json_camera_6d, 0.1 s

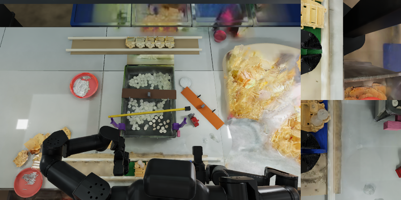R 240 380 1258, 0 10 100, 100 0 0, 8. L -156 423 1243, 1 77 63, -100 1 0, 8. Camera 1389, 0 -35 -94
{"right": {"position": [0.240, 0.380, 1.258], "rotation": [-0.002, -0.995, 0.098, 1.000, -0.002, 0.004], "gripper": 0.008}, "left": {"position": [-0.156, 0.423, 1.243], "rotation": [0.005, 0.633, -0.774, -1.000, 0.009, 0.000], "gripper": 0.008}}

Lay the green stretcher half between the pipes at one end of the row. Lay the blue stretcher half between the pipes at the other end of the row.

{"right": {"position": [0.240, 0.382, 1.259], "rotation": [-0.006, -0.995, 0.101, 1.000, -0.005, 0.004], "gripper": 0.000}, "left": {"position": [-0.155, 0.422, 1.242], "rotation": [0.006, 0.635, -0.773, -1.000, 0.010, 0.000], "gripper": 0.000}}
